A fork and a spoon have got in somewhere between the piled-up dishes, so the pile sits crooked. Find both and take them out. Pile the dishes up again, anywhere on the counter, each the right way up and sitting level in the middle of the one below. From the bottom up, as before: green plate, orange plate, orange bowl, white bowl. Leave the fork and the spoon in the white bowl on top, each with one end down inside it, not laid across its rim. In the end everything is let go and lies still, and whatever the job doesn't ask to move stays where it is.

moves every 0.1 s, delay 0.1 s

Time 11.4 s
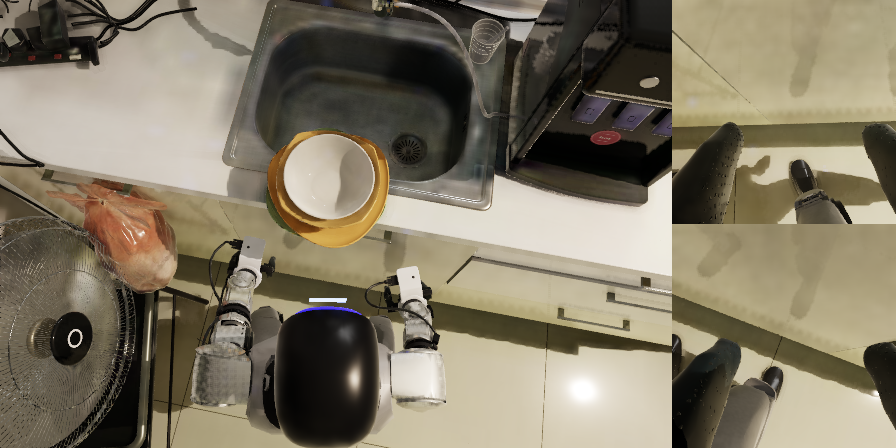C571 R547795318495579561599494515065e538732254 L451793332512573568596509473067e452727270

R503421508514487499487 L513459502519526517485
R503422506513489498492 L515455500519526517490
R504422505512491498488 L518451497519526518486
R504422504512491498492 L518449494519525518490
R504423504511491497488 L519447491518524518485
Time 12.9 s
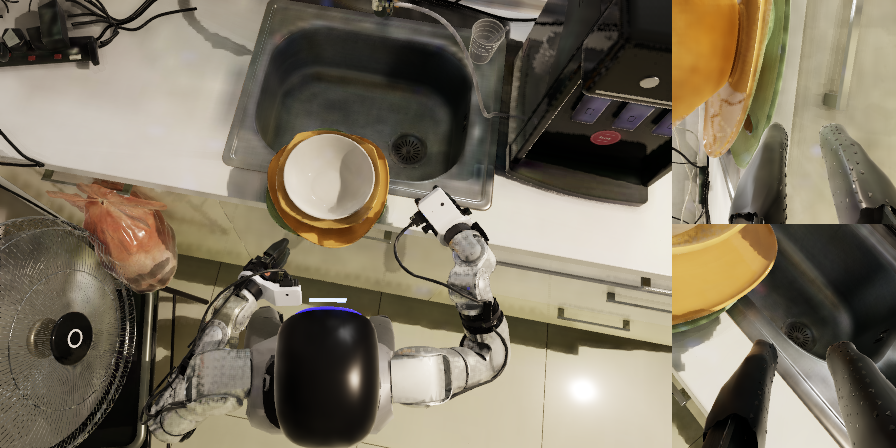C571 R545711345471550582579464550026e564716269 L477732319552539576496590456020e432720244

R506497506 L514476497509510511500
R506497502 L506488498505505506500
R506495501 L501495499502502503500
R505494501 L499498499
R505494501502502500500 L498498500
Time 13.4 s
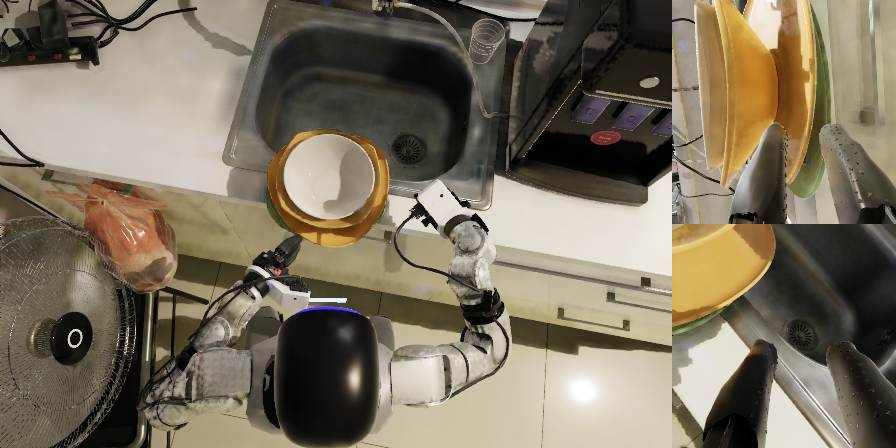C571 R546712347471552580579465551026e564714271 L482725318557538573481592467020e430719248

R505495501 L498498500
R503496501 L498498500
R502497501 L498498500
L498499500
hold
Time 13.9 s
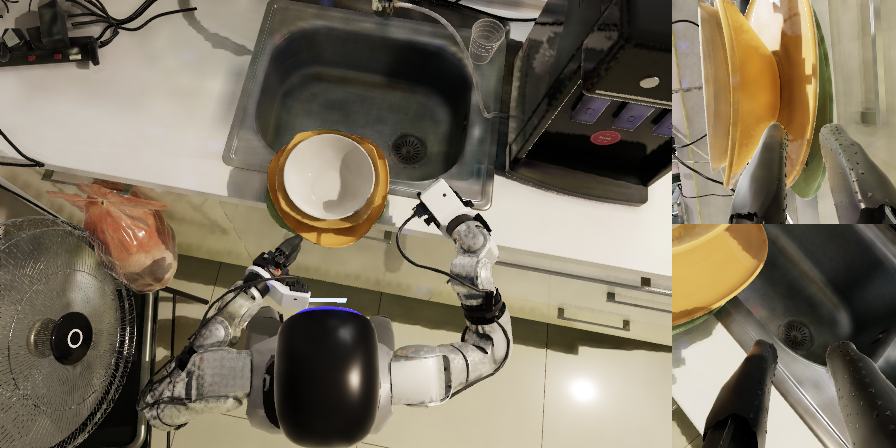C571 R547711347472551581579465550026e564714271 L482724318557538573481592467020e430719248

hold
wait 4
L503502501506500498500
L507504501513499496500
L512507506513499496500
L516507510511500497500
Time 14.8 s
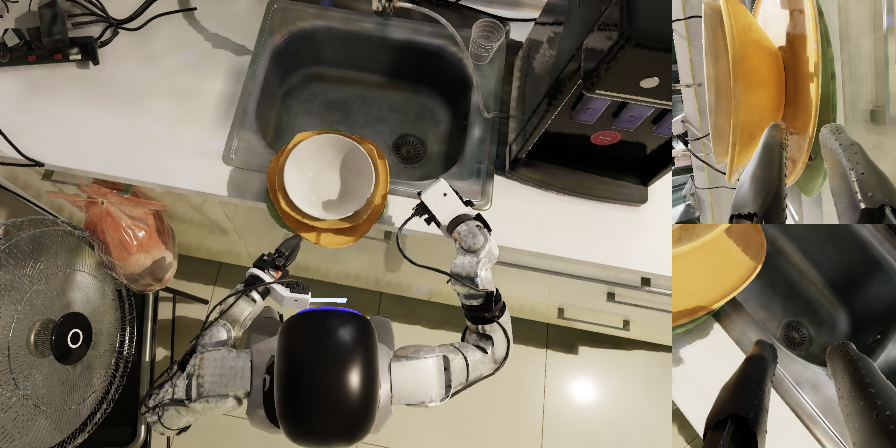C571 R547711347472551582579464549026e564714271 L482725318556530577484595475020e432720246

L517506514506501499500
L516507515
L511505510501501500495
L507504505500501499495
L504502501500501499489
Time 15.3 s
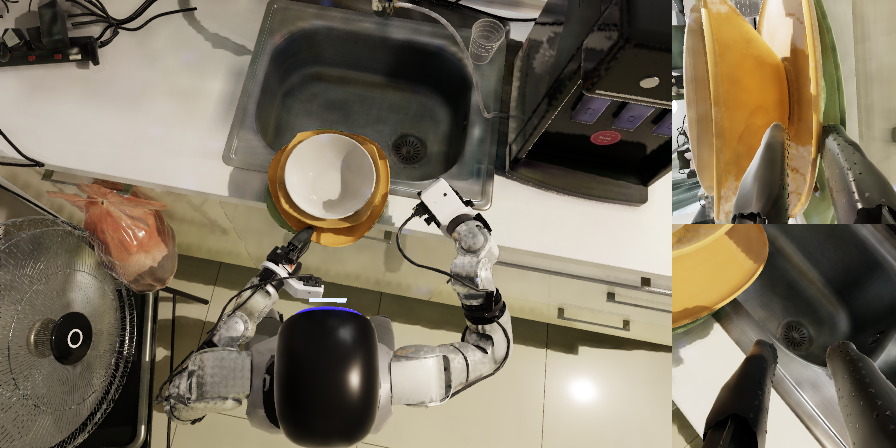C571 R547711347472551582579464549026e564714271 L487728323557524579484597482017e436724250

L503502500500501499491
L503501500501501499488
L504499500501501498494
L504498500501501498494
L503498500501500498494
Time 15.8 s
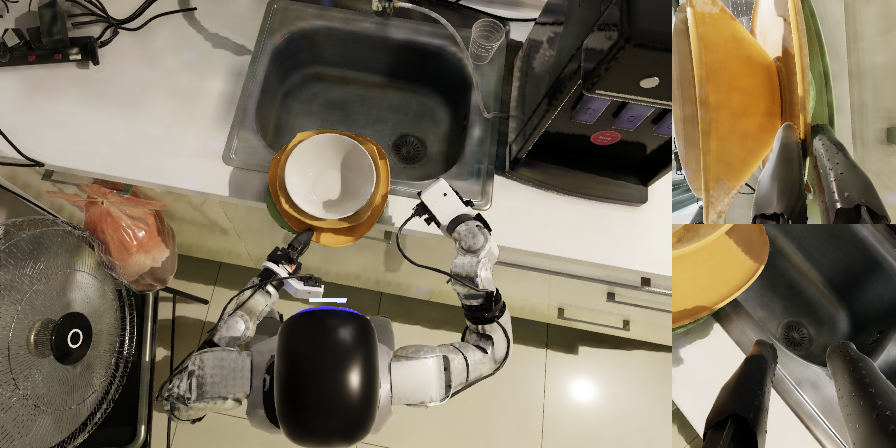C571 R547711347472551582579464549026e564714271 L487729324557525579484597481006e436724250

L502495500
L502493500
L499486500499501497494
L497479501499501496495
L491473503499501495495
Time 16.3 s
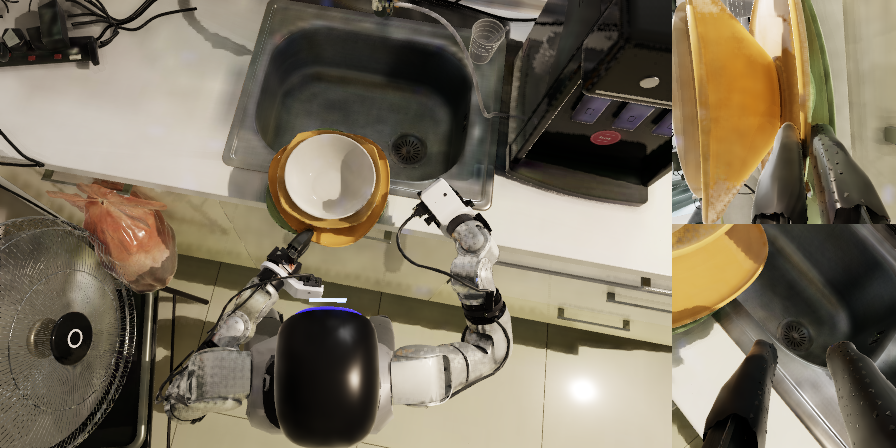C571 R547711347472551582579464549026e564714271 L487729323557527578483596479006e436723250

L487469506501500494495
L476470509503500494495
L469471511505500494495
L459475514507500495495
L453478516507500494495
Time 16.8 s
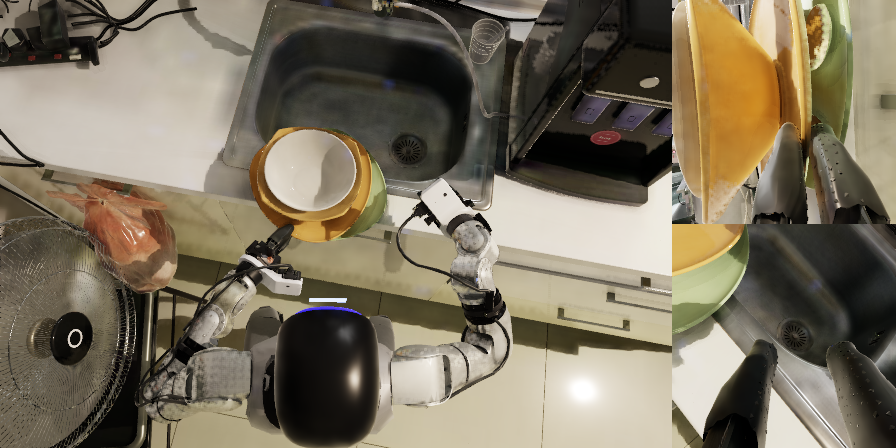C571 R547711347472551582579464549026e564714271 L476725325557532576484595472006e428718251

L448481517507500494495
L446481518507499494495
L447479518507499494495
L446478519507499494495
L445478519507499494495
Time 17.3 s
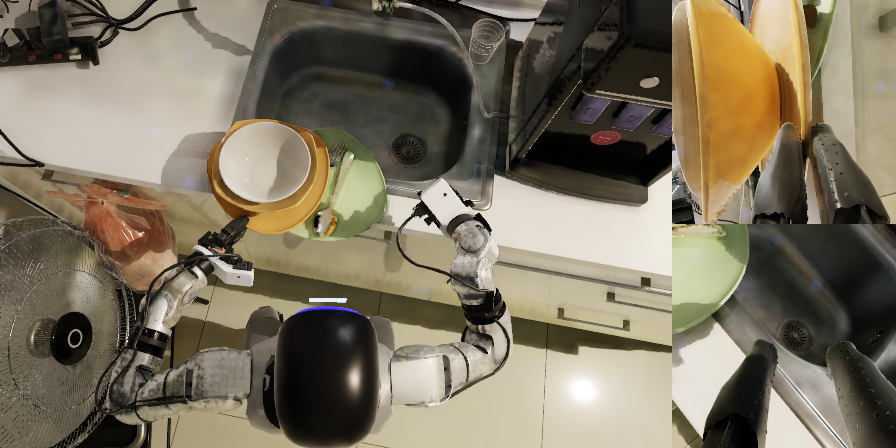C571 R547711347472551582579464549026e564714271 L454725329557533575484594471006e419708252

L444476520508499494495
L447476519509499494495
L450477518508498494495
L462480513507498495495
L471481510506498495495
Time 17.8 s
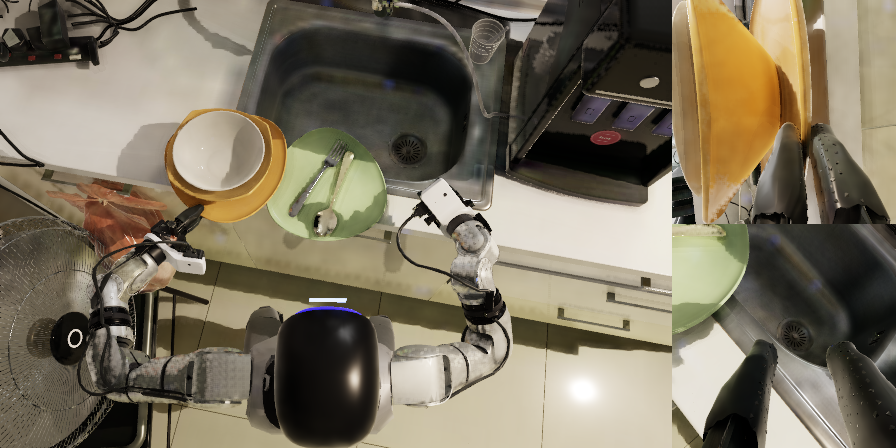C571 R547711347472551582579464549026e564714271 L433725334558531575485595472006e415702260

L483480508507498495495
L491476508508499495495
L495474508509498496495
L496473509510499496495
L496472511510498496495
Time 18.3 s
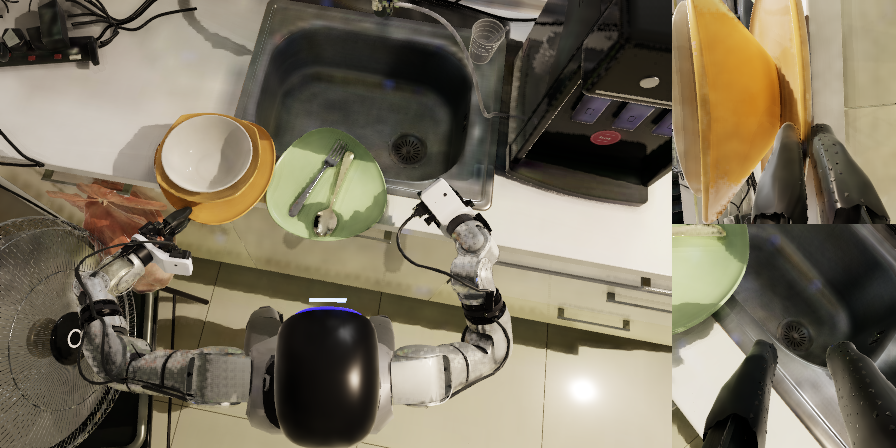C571 R547711347472551582579464549026e564714271 L429727334559534574485594469006e415700264

L495472511510498496495
L496477509508498496495
L498484506506498497495
L499492503503499499495
L500497501
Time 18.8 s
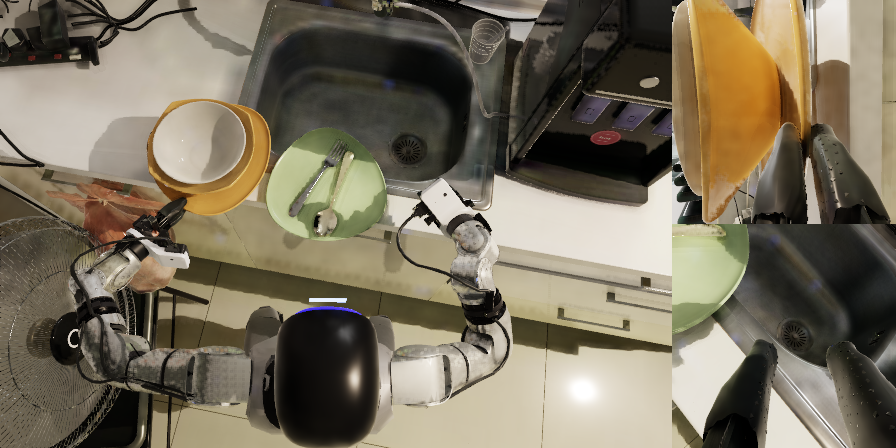C571 R547711347472551582579464549026e564714271 L427721336558526577489597476006e415700265

hold
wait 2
R495502502500497496500
R490503505499494492500
R479506510498487484500
R472510514497482478500
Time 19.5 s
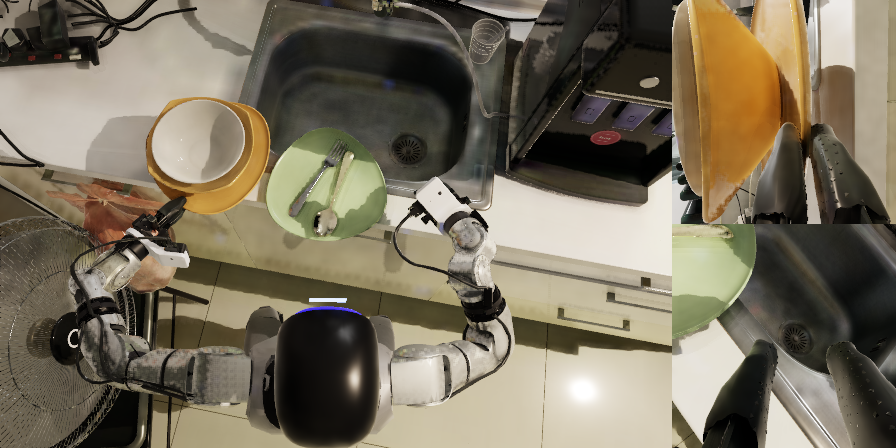C571 R544710349471552580575460553026e564712274 L427720336558525578489597477006e415700265

R466514515496478473500
R463518514495477471500
R464519512495477470500
R465520511495477469500
R466518509495477468500
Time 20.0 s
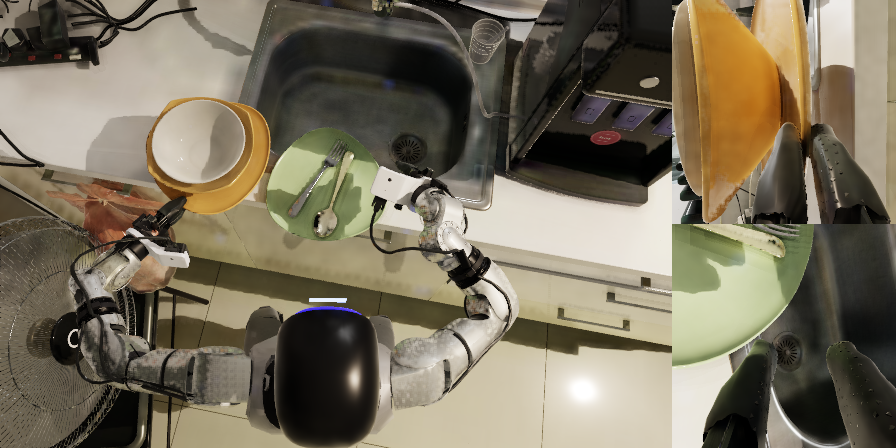C571 R524711356469566569533440573026e562701287 L427720336558525578489597477006e415700265

R465516507495477467500
R468514505496478467500
R469513504497479467500
R471510503497479467500
R471508502498479467500
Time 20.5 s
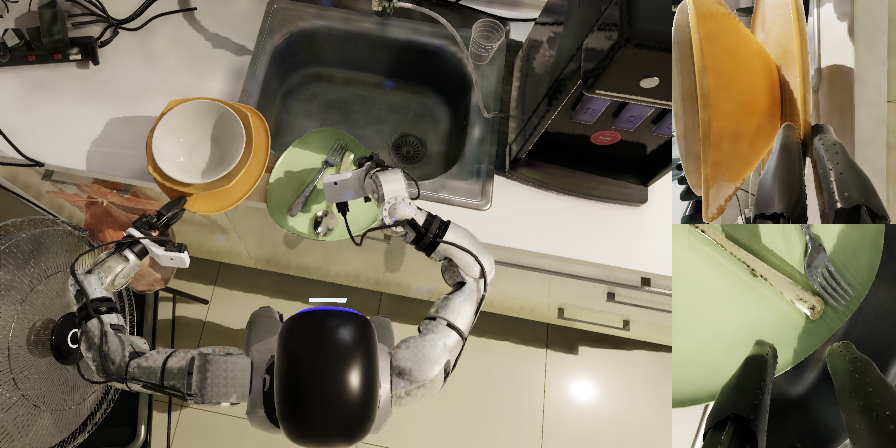C571 R503717358481581556476441577026e550691300 L427720336558525578489597477006e415700265

R472506500499480467500
R473506499499480467500
R475505498500481468500
R478504498501482469500
R485502499501487475500
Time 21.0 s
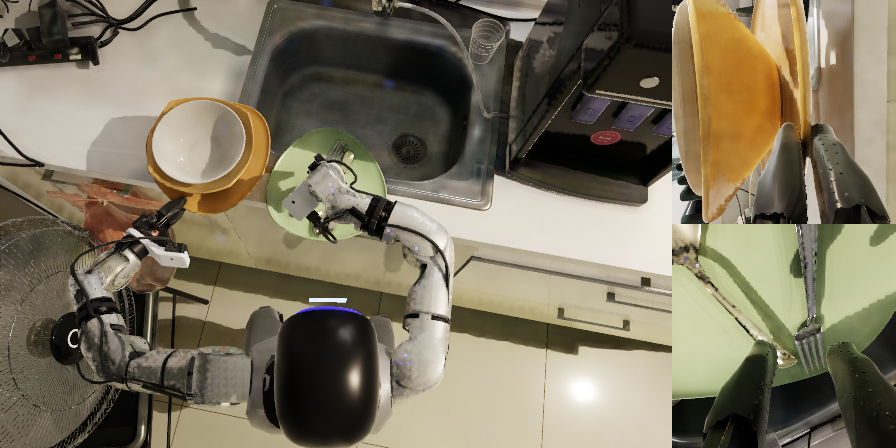C571 R486722354503586552430465562026e532684306 L427720336558525578489597477006e415700265

R490500500501491481500
R498498502501496490500
R499498502502499495500e493493499
R501497503e497493499
R500497502
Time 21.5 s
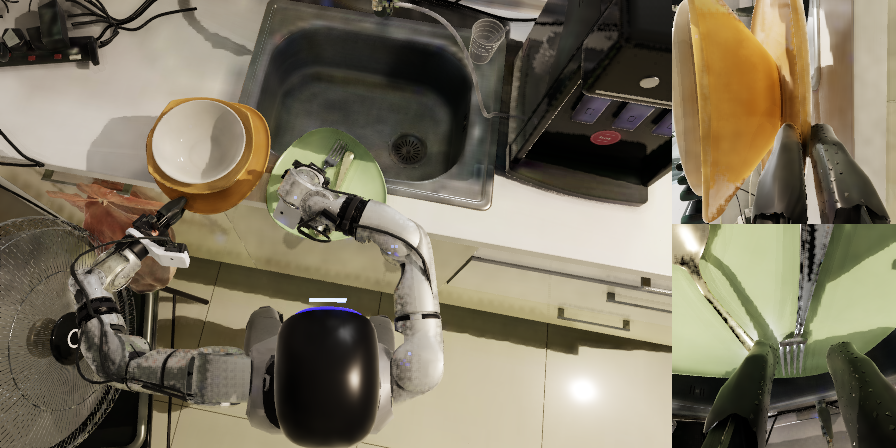C571 R482724353515583554417480553026e523682307 L427720336558525578489597477006e415700265

R498499500
R498497501
R498497501
R499498501
hold
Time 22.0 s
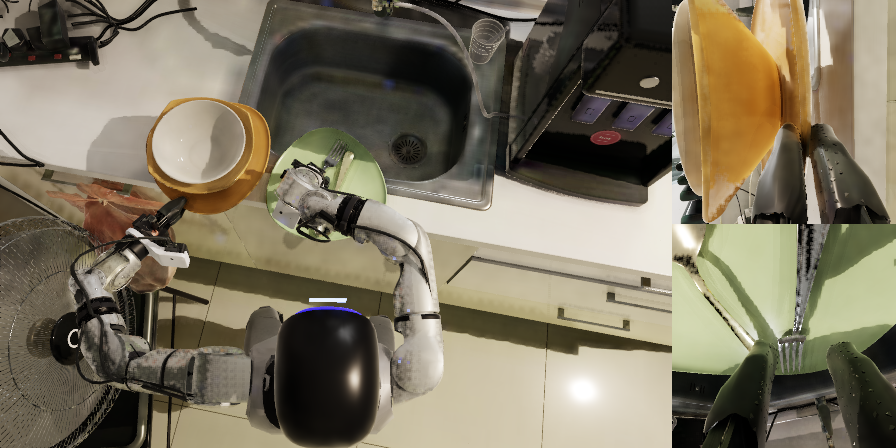C571 R482724353515583554417480553026e523681306 L427720336558525578489597477006e415700265

hold
hold
R499507501
R498515502
R498521503
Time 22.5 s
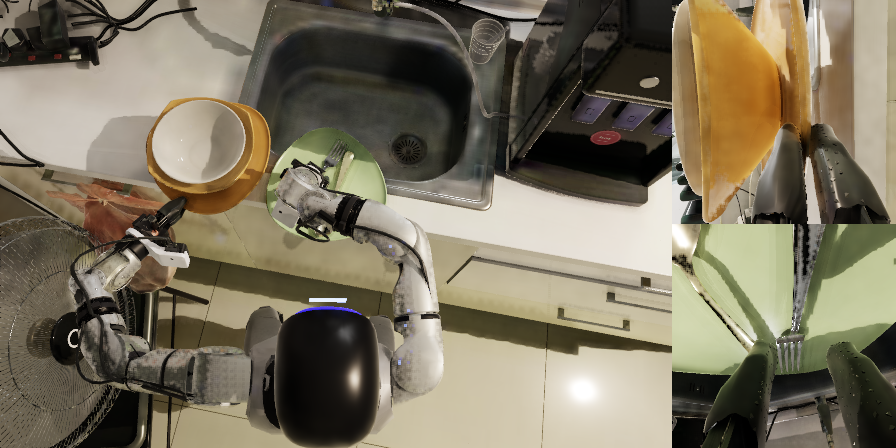C571 R481725353515583554417480553026e522681306 L427720336558525578489597477006e415700265

R499522503
R500516503
R500511503
R501506502501500499483
R501505501501499499483
